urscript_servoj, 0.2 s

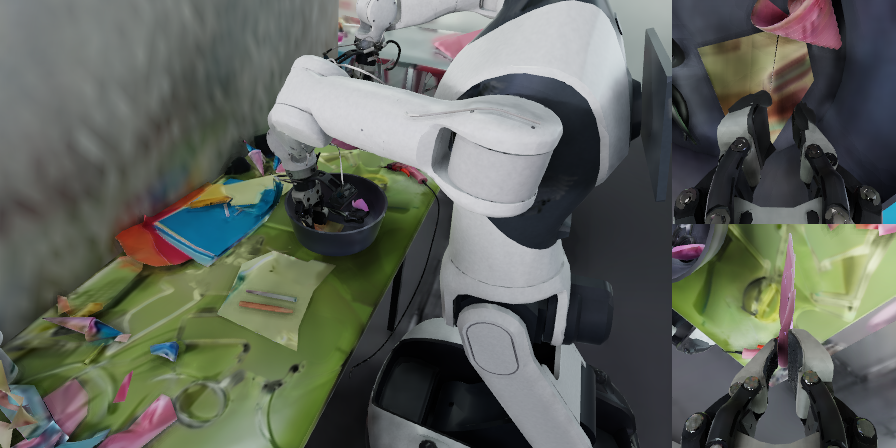R joints 47 -27 -42 -99 15 -18 70, 423 -312 232, 11 21 -97, 73 -67 -7, 8. L joints -11 -97 45 -58 116 -35 53, 397 4 37, -21 2 -98, 12 99 0, 16. Camera -15 737 729, 33 -70 -64, -90 -43 0
servoj([0.8170, -0.4730, -0.7377, -1.7309, 0.2597, -0.3139, 1.2183]) # right
rq_move(238) # right
servoj([-0.1992, -1.6959, 0.7785, -1.0204, 2.0278, -0.6093, 0.9310]) # left
rq_move(221) # left

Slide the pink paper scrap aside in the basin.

rq_move(255) # right
servoj([-0.1959, -1.6977, 0.7811, -1.0185, 2.0314, -0.6045, 0.9307]) # left
rq_move(207) # left
